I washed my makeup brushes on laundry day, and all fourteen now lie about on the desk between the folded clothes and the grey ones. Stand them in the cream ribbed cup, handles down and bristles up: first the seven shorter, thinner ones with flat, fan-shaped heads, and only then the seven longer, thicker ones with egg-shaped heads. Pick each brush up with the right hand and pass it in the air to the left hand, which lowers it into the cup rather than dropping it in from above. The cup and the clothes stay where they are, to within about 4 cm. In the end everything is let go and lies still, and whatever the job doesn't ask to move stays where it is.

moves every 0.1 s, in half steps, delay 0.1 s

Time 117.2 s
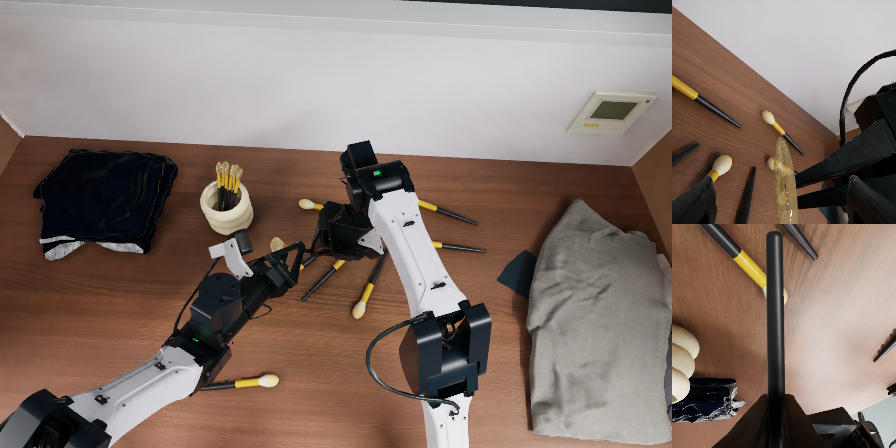C561 R493685335447584491513498401007 L484677335555520581555418483063

L500500504
hold
hold
hold
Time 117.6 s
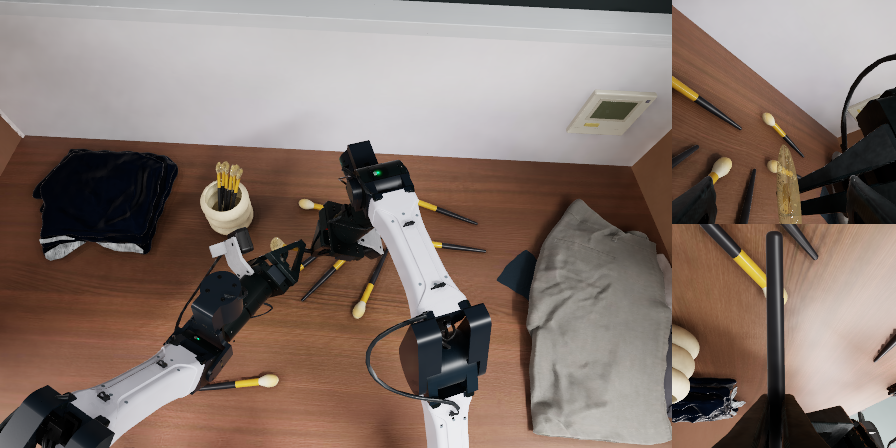C561 R493685335447584491513498401007 L484678336555520581555418483063

hold
L500500500500500500460
L500500502500500500460
L500502502500500500472
L500500500500500500491
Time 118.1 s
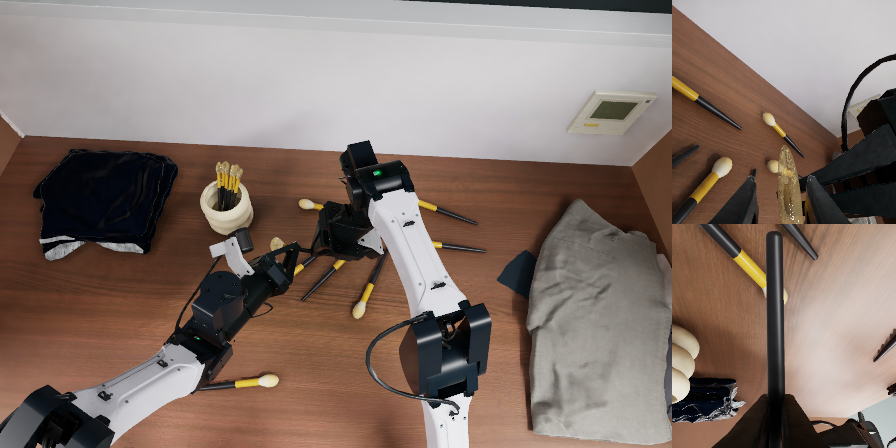C561 R493685335447584491513498401007 L484678336554520581555418483024

hold
hold
hold
hold
L500500500500500500485
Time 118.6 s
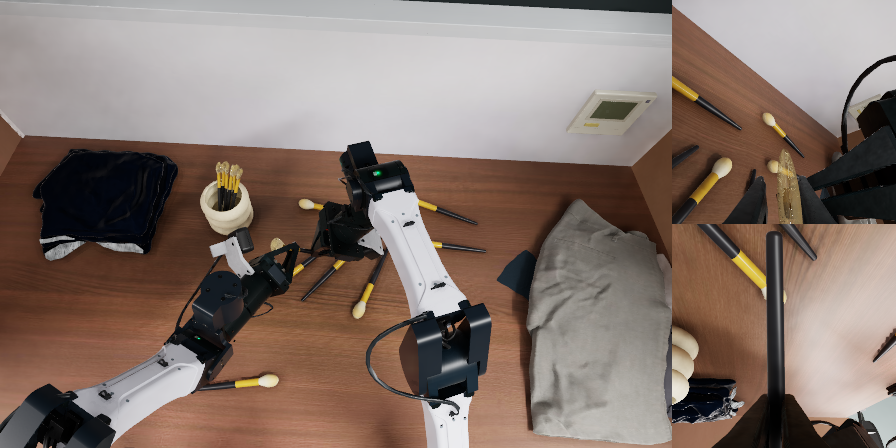C561 R493685335447584491513498401007 L484678336555520581554418483015

L500500502500500500485
L496504502500498502494
L496504500500498502494
R504494504500500500529 L486502505500498502494
R508488505500500500529 L479500510
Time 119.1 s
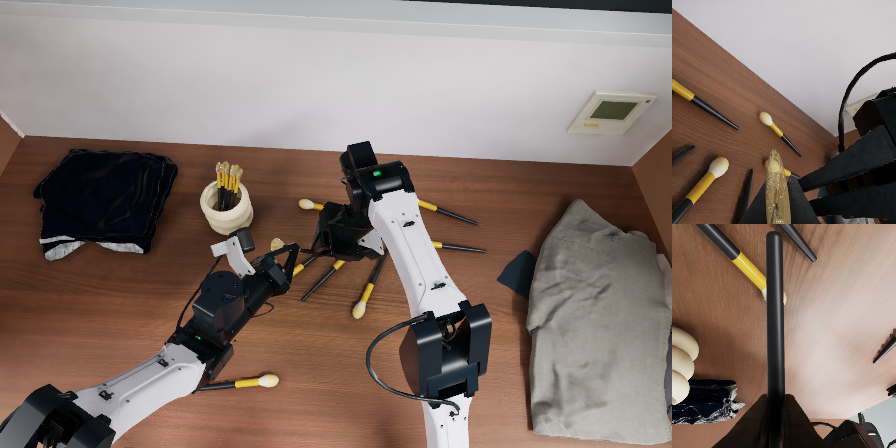C561 R493685335447584491513498401011 L485677336555519581554418483006

R514488517504498500520 L468490519499500510494
R517490531510496499500 L456480526498500518494
R511512535513490493500 L451452534502502526494
R511540537515488485500 L451424540509506529494
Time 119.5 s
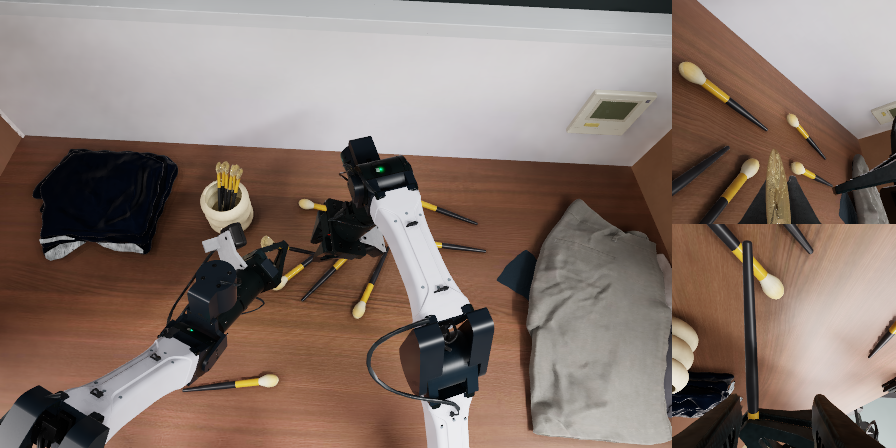C561 R494680335447585492515500401034 L478681339550530581561421492006

R507562536514486481500 L452418544511510533494
R505572532512486477500 L452424544511512535494
R500576526512484475500 L452432544509514537494
R496582520510482473500 L452436546509514537494
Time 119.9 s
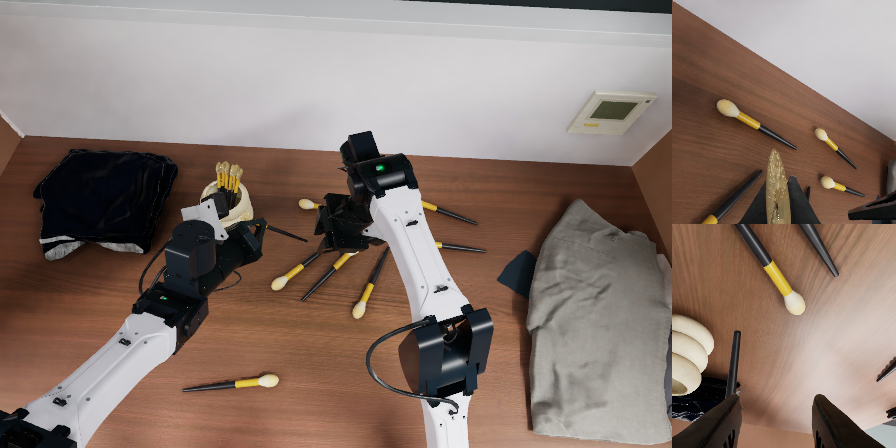C561 R495682339453588499520510403034 L468673347543541580574433495006

R498586520508482473500 L454444550507514538494
R502588520508482471500 L455460554501514540494
R504588522506482471500 L453470556498516542494
R502586520506482471500 L451468558500516542494
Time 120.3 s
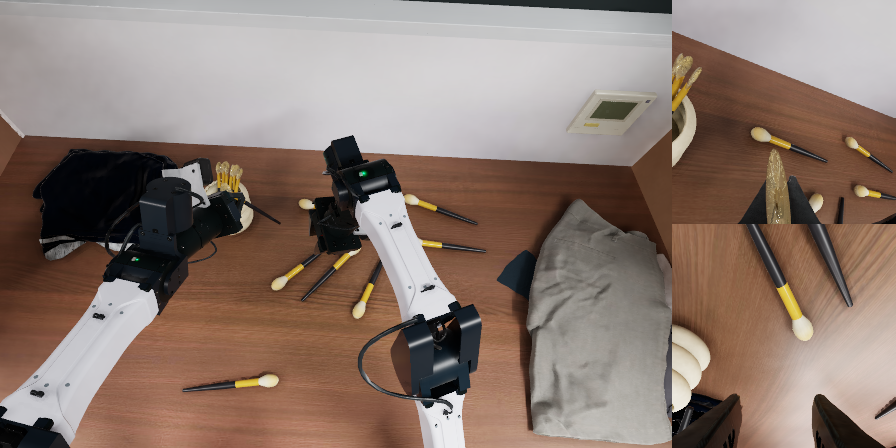C561 R493687341462592503530516406034 L459664355536551578585448494006

R502586522508482471500 L449470561499518540494
R500580524510482471500 L449474563499518540494
R504582520507482469500 L447482565497518540494
R504586520505482469500 L447486565495518541494
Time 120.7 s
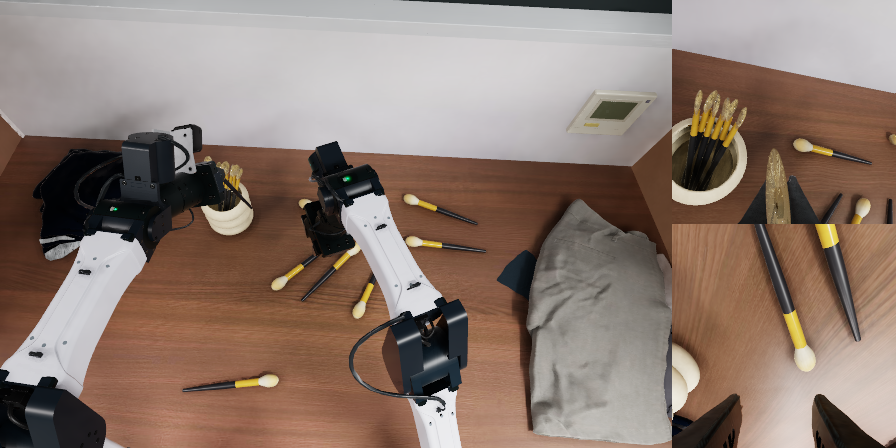C561 R492693343471595508540519410034 L450660365529562573594466492006

R506588520505482469505 L474492550495518541494
R506586520505482469505 L501496536495518539494
R506586518505480467500 L497516534493518539494
R507586515503480468500 L484534546491518539494
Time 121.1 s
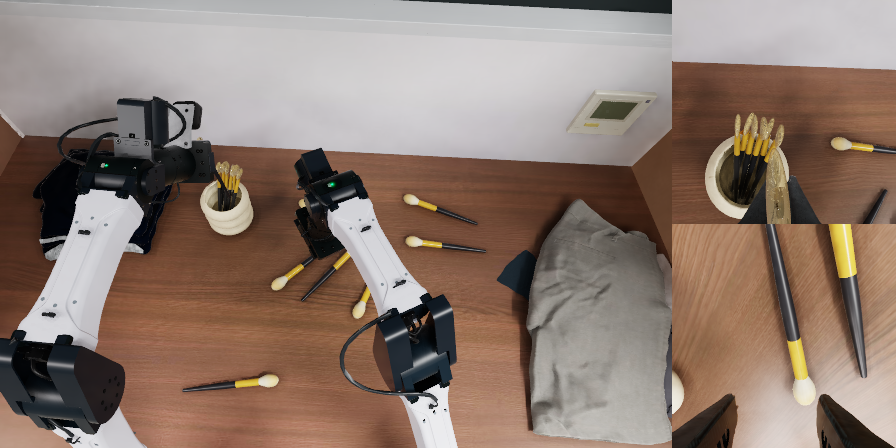C561 R491699346481597512549520415039 L445659373521571567598483487006

R507586515503480468500 L483564538493516533494
R508584517505482467500 L486584525494512525494
R510582517505482467500 L493590509495508516494
R509584515503482470500 L495604494493506511494
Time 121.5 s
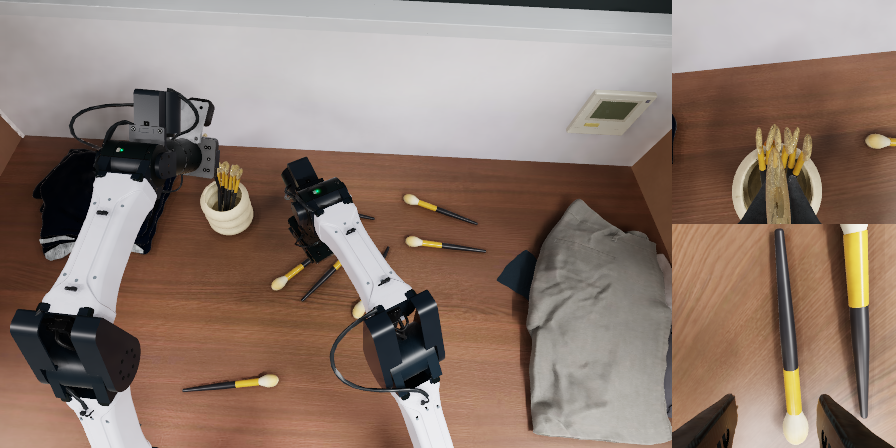C561 R491705348491598515559517421039 L443666379515574565598497482006

R511590513500488476500 L497606486491504507494
R513592509496492480500 L498590482492504505494
R514584505493496485500 L499558484
R512578503493498487500 L501546486
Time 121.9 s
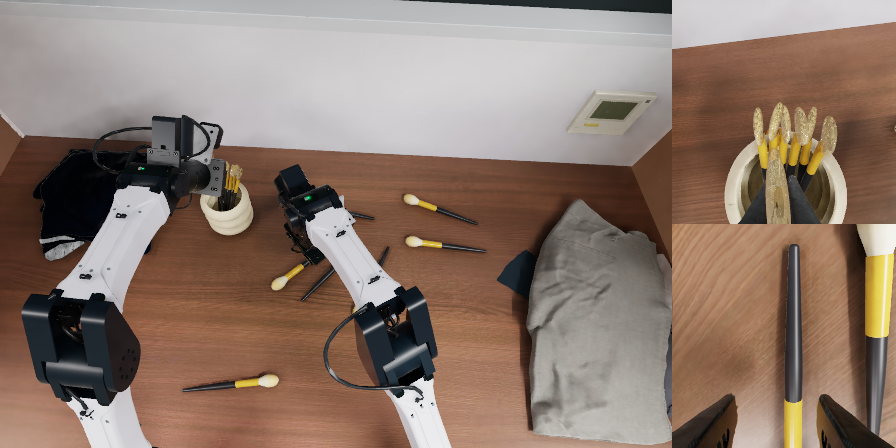C561 R491711350498598519565516425039 L442682379513577563598499481006

R510572503493498489500 L501536488
R512568501493498491500 L501530486
R512568499493498491500 L501528486
R512566499493498491500 L501522488
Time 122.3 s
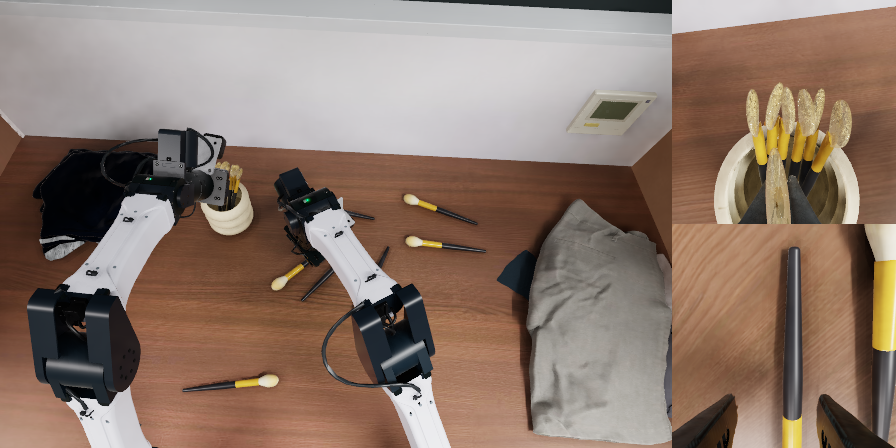C561 R491714350498598519565515426039 L442689378512577562598499481006

R512558499493500491500 L501512490
R512558499493500491500 L501512490
R512558501493500491500 L501516490
R512560499493500491500 L501520488
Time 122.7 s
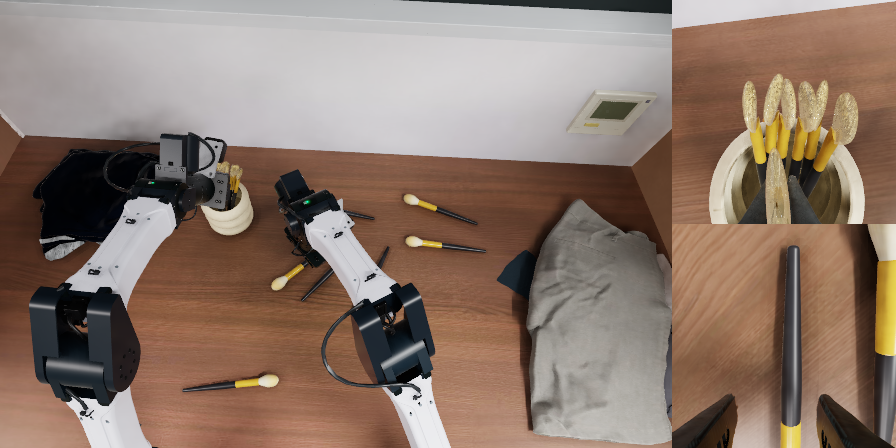C561 R491715350498598519565515426039 L442691378512577563598499481006

R512562501493500491500 L501522488
R512560499491500491500 L501516488
R512558499491500491500 L501510488
R512554499493500491500 L501508490
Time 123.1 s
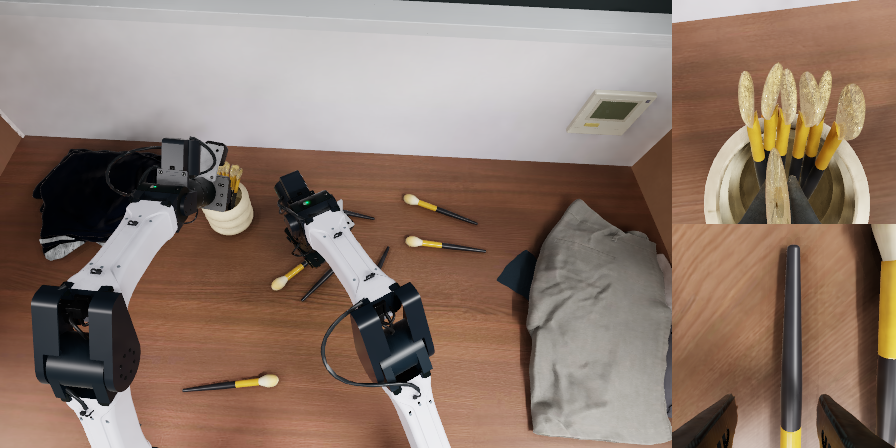C561 R491717350499598518565515426039 L442693377512577563598500481006

R512548501493500491500 L501506490
R512546501495500492500 L501506490
R512546501495500492500 L501506490
R510540501495500492500 L501500492
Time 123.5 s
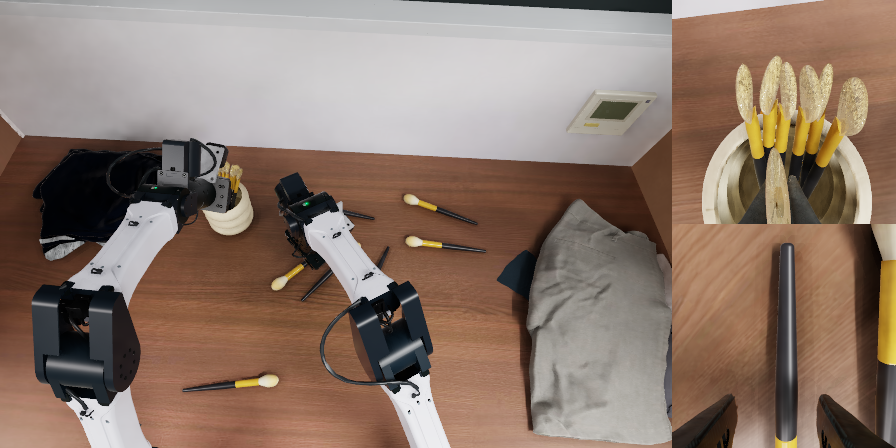C561 R491719350500598517566513426039 L442694377512578562598500481006

R508528499495500494500 L502494496
R504512502 L502490498
R500496504 L502490498
R498496504 L502490500
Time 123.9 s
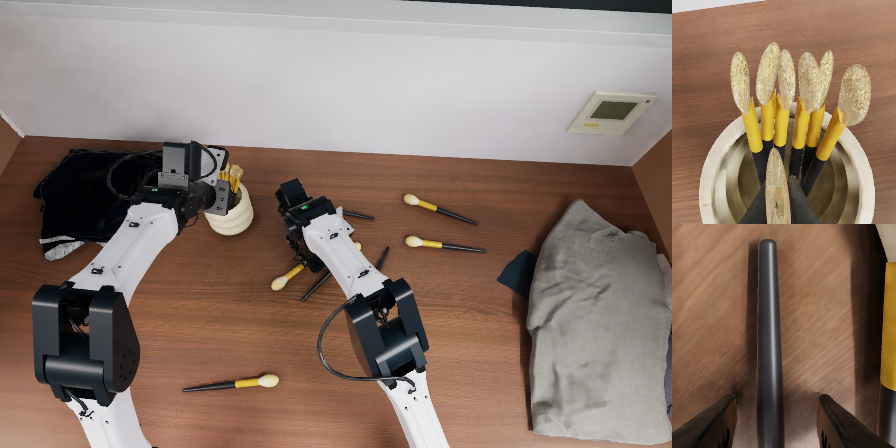C561 R492724349502599515566510426039 L442695376512578561598500480006

R498496504 L500492500
R498496504 L500494500
R498496502 L500496500
R498496502
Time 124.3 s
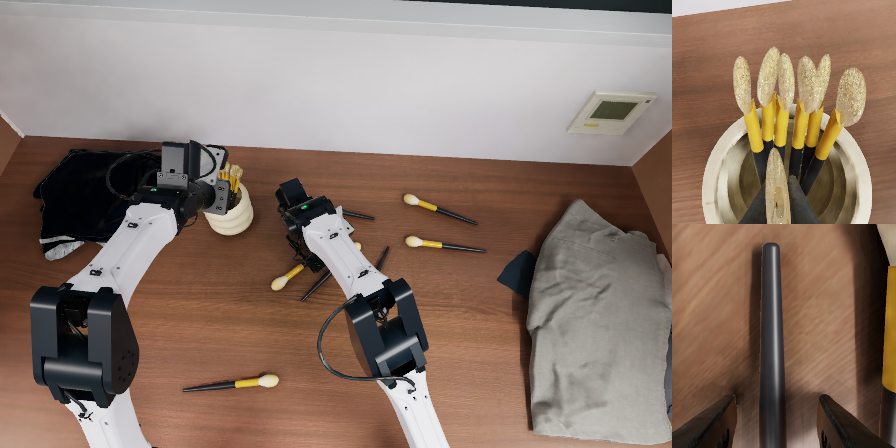C561 R492724350503599515566510426039 L442694376512577562598500480006

hold
hold
hold
hold
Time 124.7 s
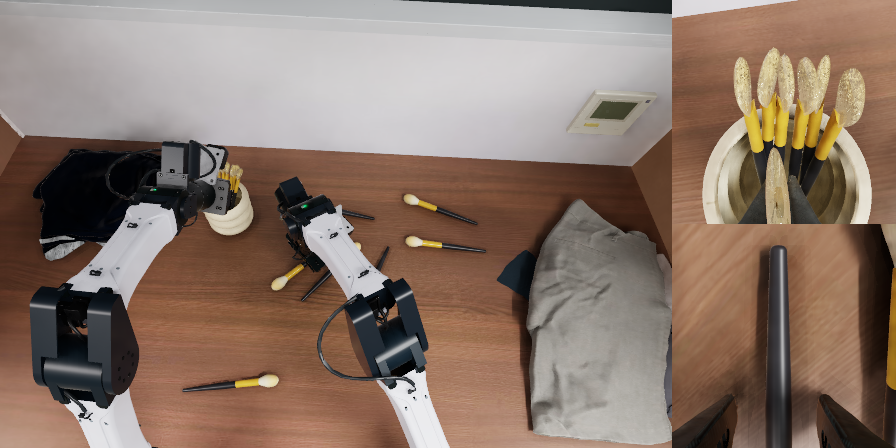C561 R492723350502599516566511426039 L442694376512577562598500480006

hold
R500502498500500500461 L502500500500500498516
R500504498500500500461 L502498500500500498516
R500504498500500500485 L500490496500500498512
R502504496498500500489 L499482492
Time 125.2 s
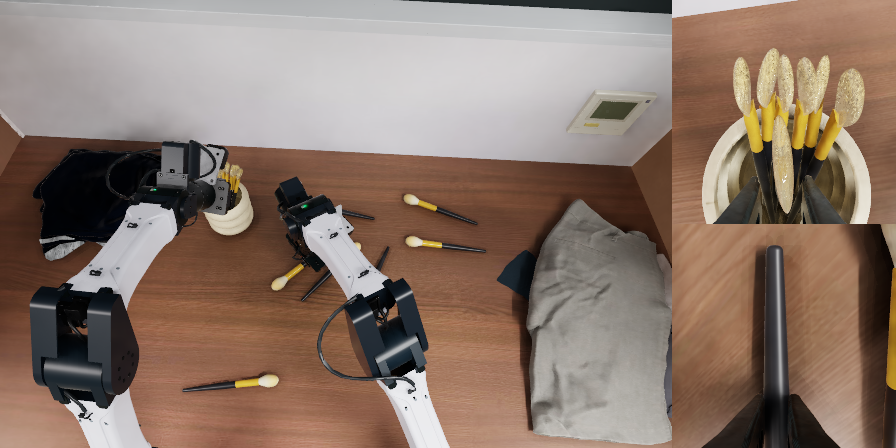C561 R492723350502599516566510426012 L442694376513577562598500480021

R502504496498500500489 L498466482
R502504498500500500489 L496452474
R500488498 L495442470505496492500
R500472498 L497436468511492483500
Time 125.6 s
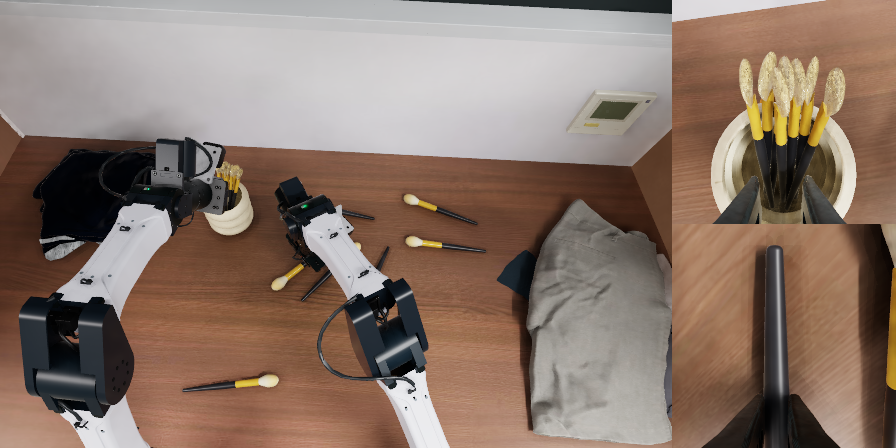C561 R492723350502599516566510426012 L442688373513577563598500479021

R496448504497504510490 L496444458512488477505
R491426515498510522490 L496450456512484473505
R482422522497516534490 L497464446507484469511
R482428524494522543490 L501472442507484469509
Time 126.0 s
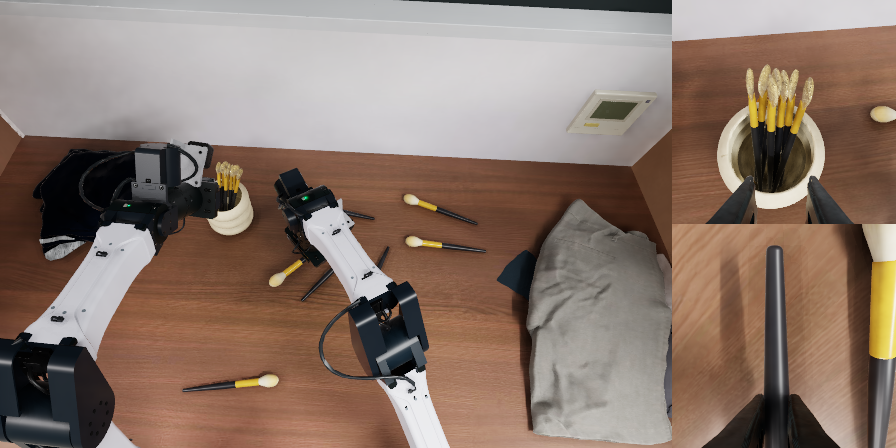C561 R491715350499599514565511425012 L442676366518569570598493483027

R474438522494524547490 L504486435507484467514
R465444517494524551490 L508494435507484467510
R454446504490524551490 L510506433505486465513
R446440497488524551490 L514512433503486466509
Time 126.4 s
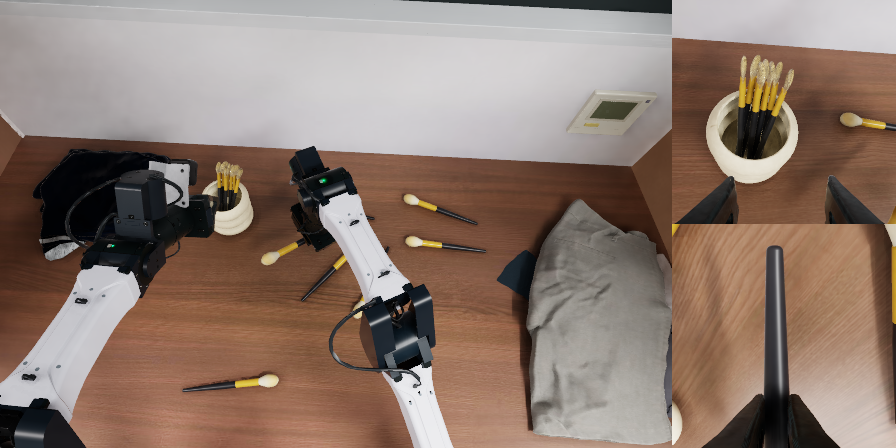C561 R489706354481597513553521418012 L443672355522560577597480488044

R437430489486524551490 L518514430501488466513
R434426482484524552490 L518512430503488466510
R433426472478522550490 L522512432503490466509
R434424460472520547490 L524512432503492466505
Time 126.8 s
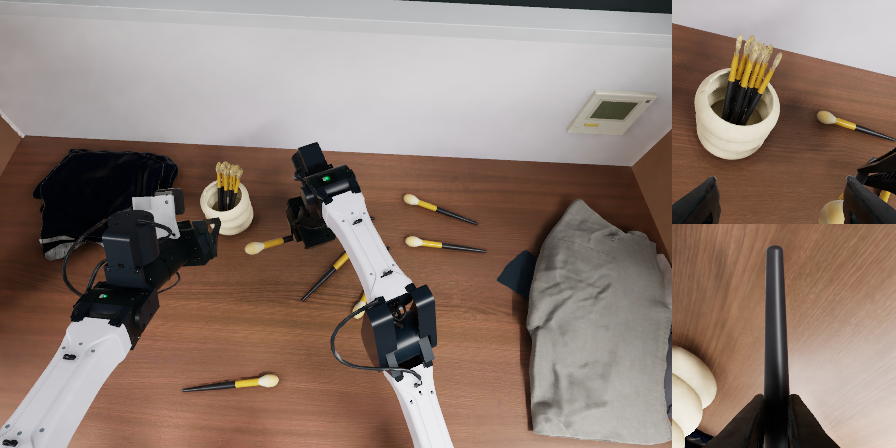C561 R482703352463593508538523410012 L444671343526551582593465492060

R437422447468518545490 L524514432501492466500
R437416447470516545490 L524516432501494466500
R436418439474514542490 L524516434501494466500
R434416431479512538490 L525516436501494464500
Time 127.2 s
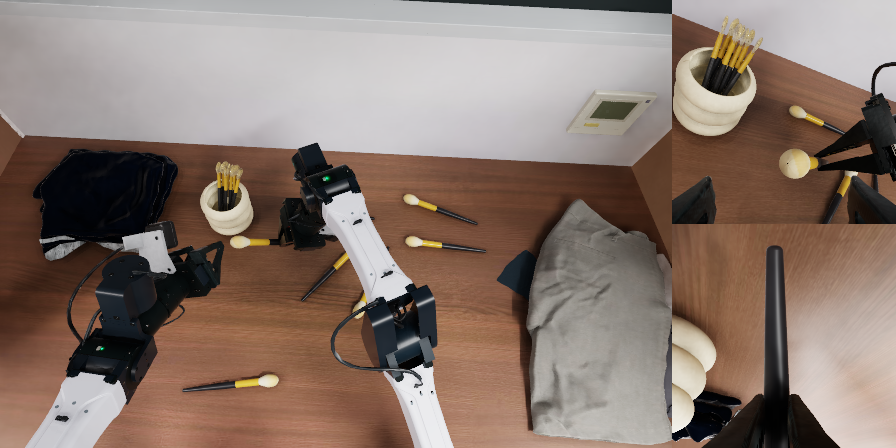C561 R475700347448586498525513404012 L447671330531541586587451492063

R440416429486508529490 L527524468499494466500
R448418432492504521490 L528530502497494470500
R466430453495502514490 L527542530492494481500
R481444472497502510490 L521550536487494489500
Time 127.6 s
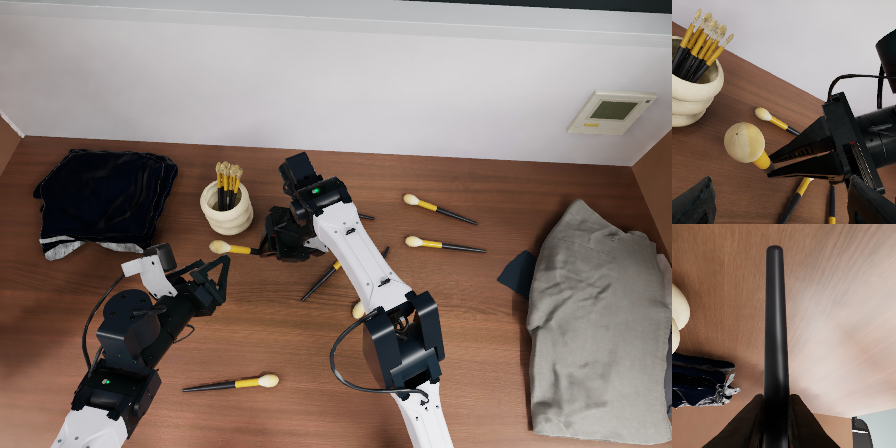C561 R467694338440580494521509403012 L452670326537529588578438488063

R493456485499502510490 L515546537486494495500
R495458486501502510490 L508532525490494497500
R495458486501502510490 L508520525494496499500
R495456488501502510490 L510510527
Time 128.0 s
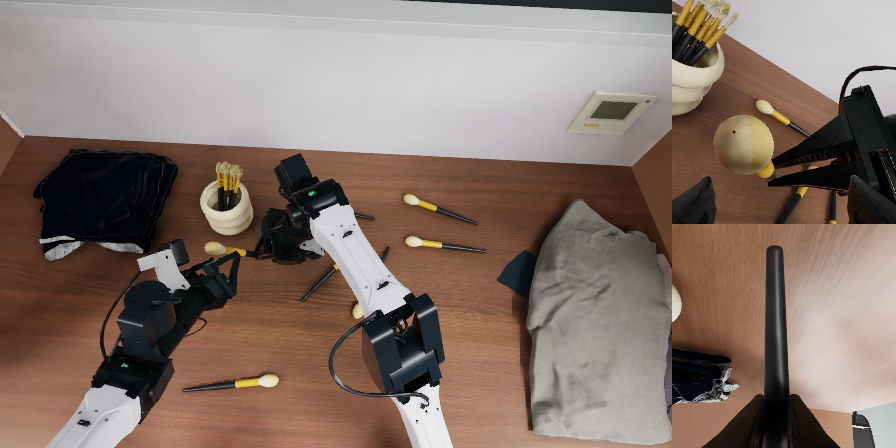C561 R466693337440579493520507402012 L454675329537532587576435492063

R495454492503500510490 L513512529
R495470494503500506490 L511506531
R498490496 L511498531
R500504498 L511496531
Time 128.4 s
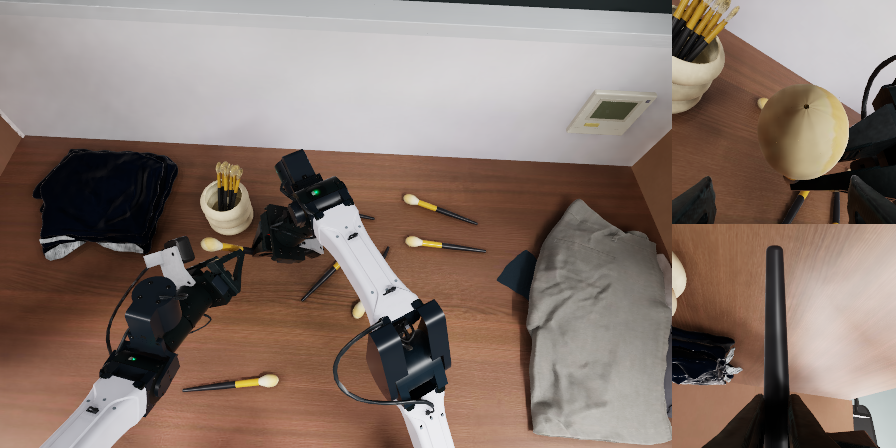C561 R465687336436577495519509402012 L455678331537533587576436492063

R500508498 L511498531
R500506500 L508498527
R498504500 L506498522
L506496520
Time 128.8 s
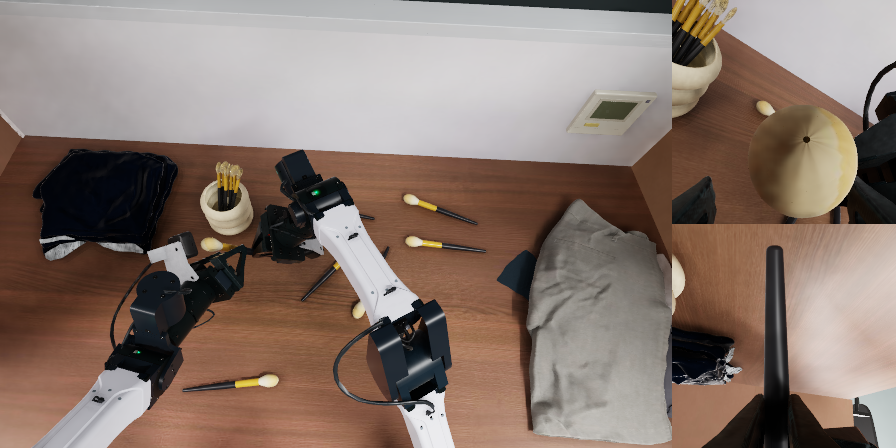C561 R465687336436577495519509402012 L456678333537533587576436492063

L506494518
L506496518
L506494518
L503496514
L501498508
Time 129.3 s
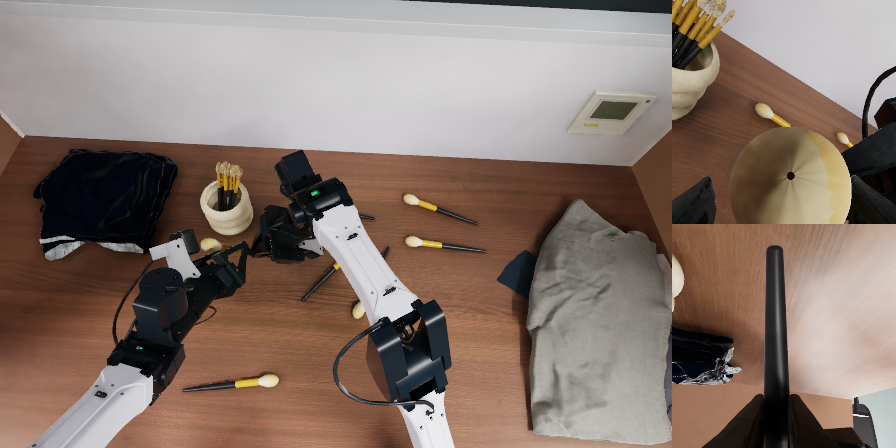C561 R465687336436577495519509402012 L457678335536533587576435493063

hold
hold
hold
hold
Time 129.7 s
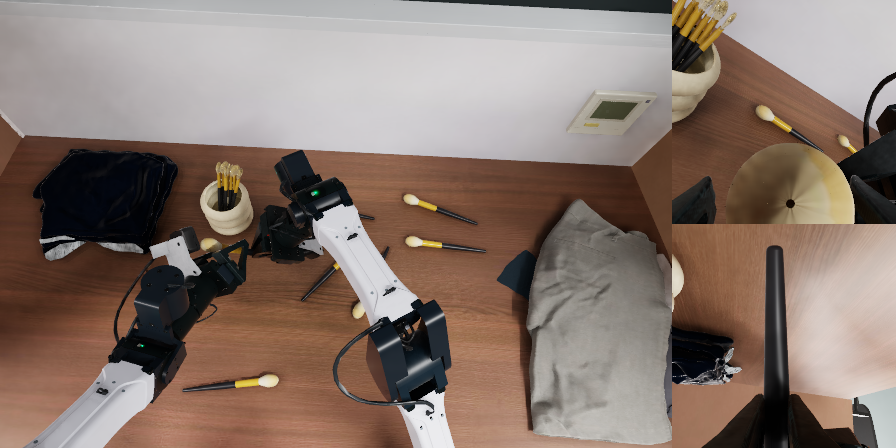C561 R465687336436577495519509402012 L457678335535533588576435494063

hold
L500500500500500500460
L502502502500500500460
L502500502500500500477
hold
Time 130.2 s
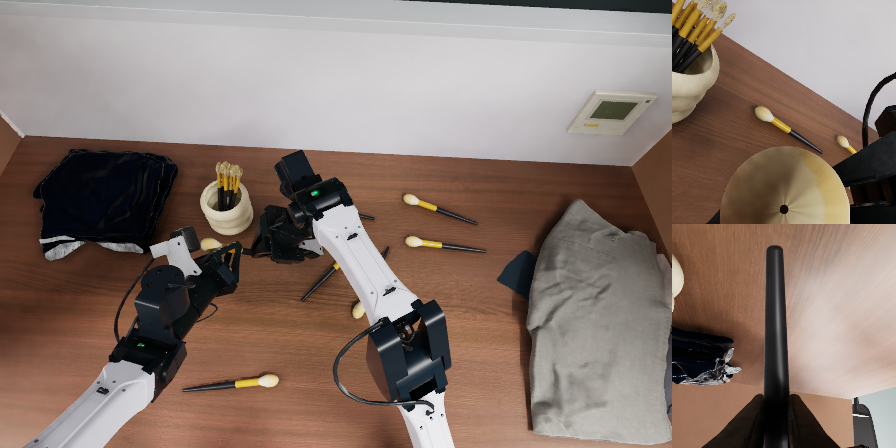C561 R465687336436577495519509402012 L457678336536533588576435494024

hold
hold
hold
R500502502500500500507 L498502500500500500495
L500502500500500500495
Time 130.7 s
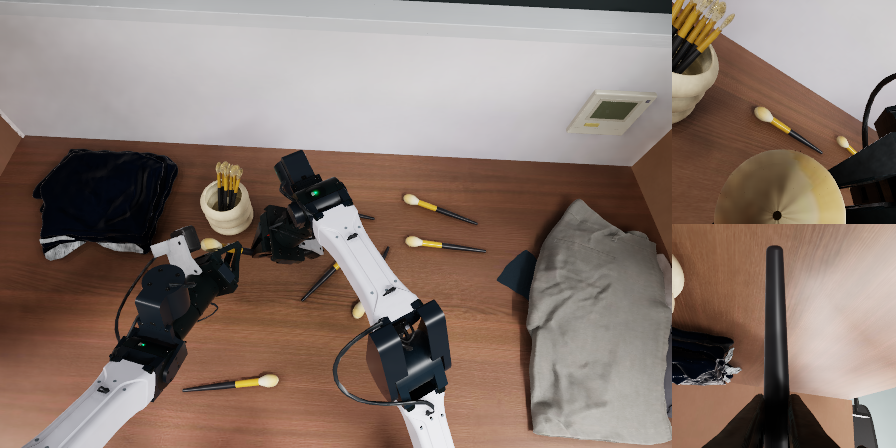C561 R465687336437577495519509402012 L457678336535533588576435494020

L500502500498500500494
L498502498498500500494
L498502500500500500494
L498504500498500500495
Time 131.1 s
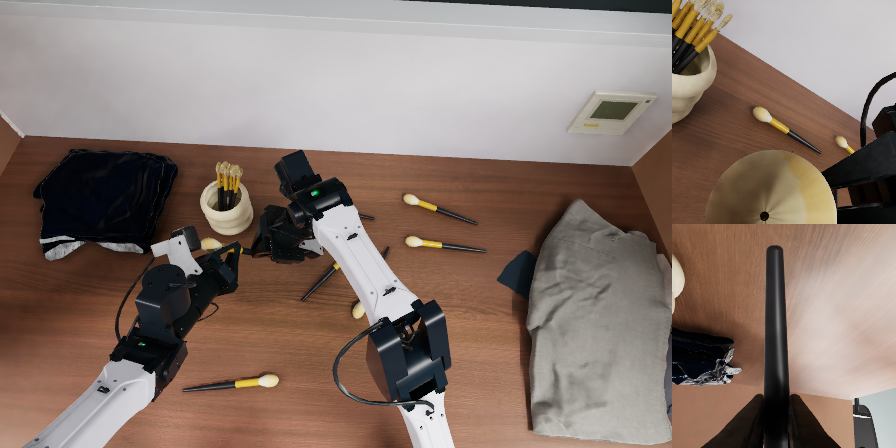C561 R465687336437577495519509402012 L457677336536532588576435493013

R506494497500500500528 L490500505498500500495
R513486493500500500528 L485494511498500500495
R516482475502496498516 L480478526497502508507
R518478454501494494500 L475462540497504516500
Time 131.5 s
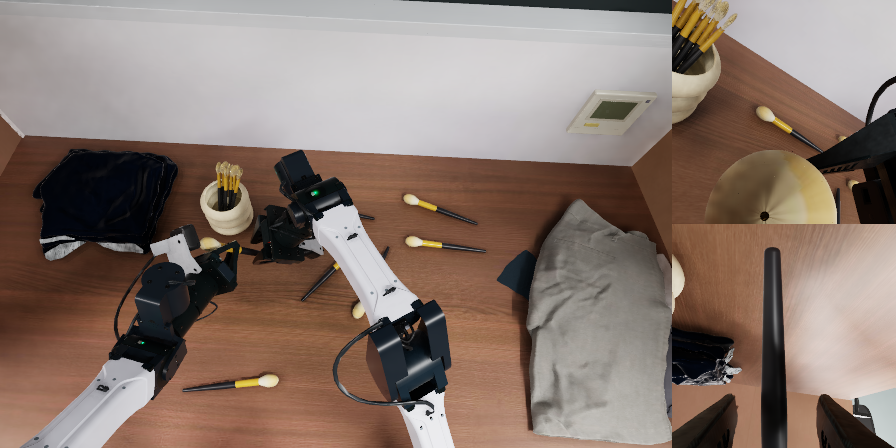C561 R465687336437577495519509402039 L456678337535535587576435496012

R510488435503490490500 L474446552498508524500
R497492424507486487500 L473438559500510528500
R483504419509484485500 L473438563501512532500
R483512423509484483500 L471444563499514534500
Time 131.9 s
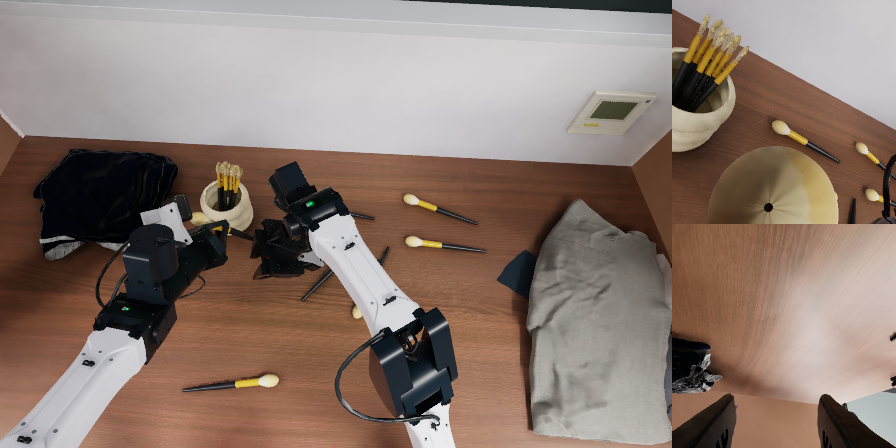C561 R464688327441580491524507403040 L452671345531544584582443499013

R488516429509486483500 L470452565497516534500
R492516432509488483500 L470454567497518536500
R492514432509488483500 L468460571497518536500
R490514431509488483500 L468466571497520536500
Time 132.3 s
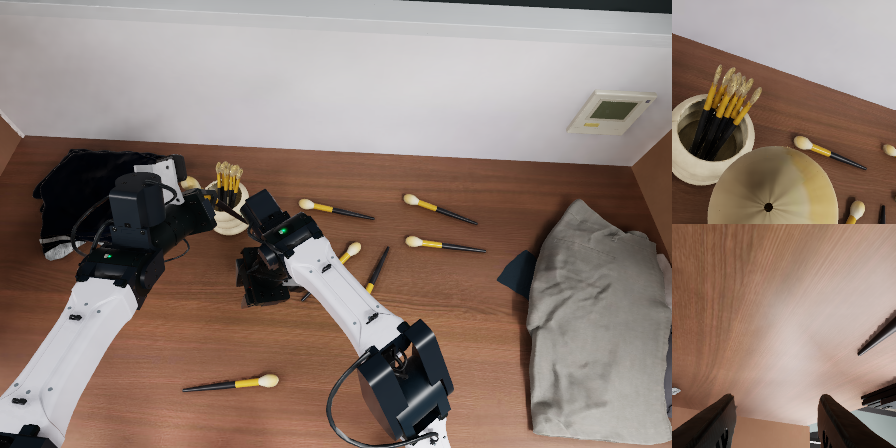C561 R460694315449585487534506406040 L447663356527554580591458498013

R490514431509488485500 L464474573497520534500
R492516432507490485500 L464480575495520535500
R494514432507490483500 L485488558493522535500
R492516434507490483500 L507494538493522537500
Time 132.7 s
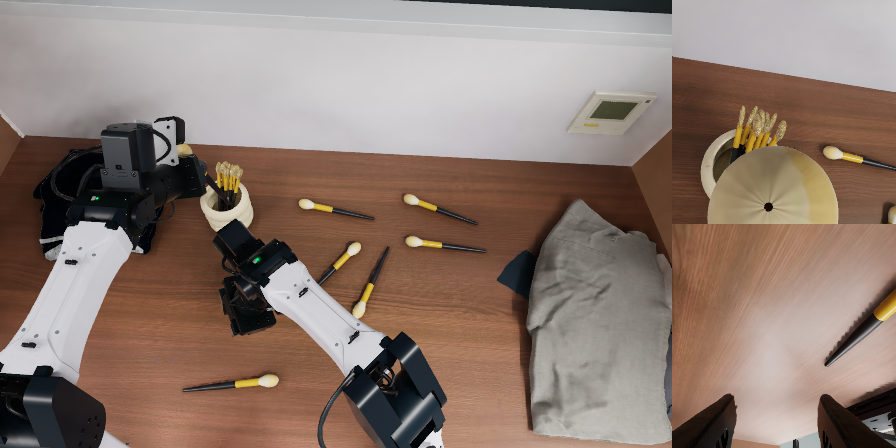C561 R455698303457589484543505410040 L442660368523563574596473493013

R490516433507490483500 L501510540493522537500
R492516434507490485500 L487524555493522537500
R493524438505490486500 L484554550493520531500
R495532442505490484500 L483578536492516525500
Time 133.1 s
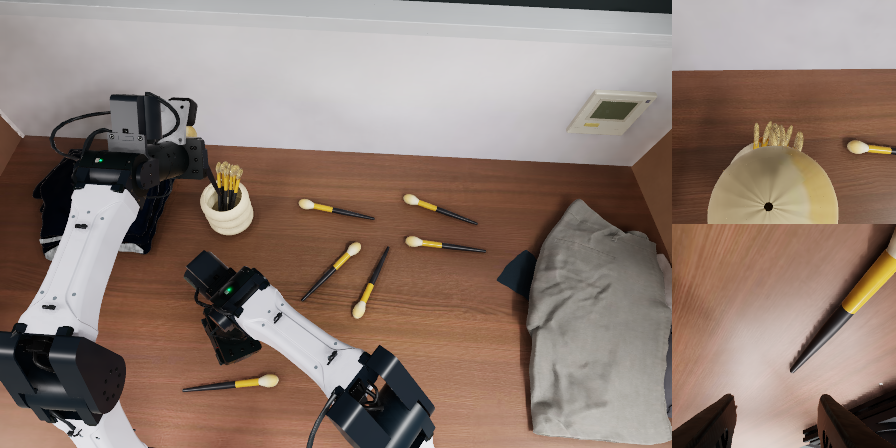C561 R451703292466592483551503414040 L441661376520571568598487485013

R496544450503490484500 L487588513495512516500
R498562456502490480500 L488588505499508510500
R503582468500492480500 L487600489495504506500
R506590477498494480500 L484590483494502505500
